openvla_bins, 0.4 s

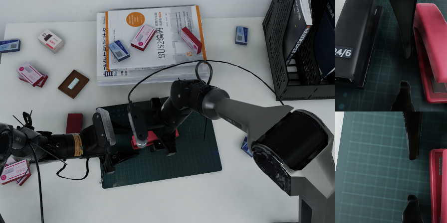R -40 66 868, -38 47 80, -28 -88 38, 52. L -93 78 864, 81 -2 59, 29 88 -37, 57. Camera 854, 0 -38 -93

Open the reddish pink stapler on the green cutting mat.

121 129 124 125 118 131 134 132 128 131 128 128 128 142
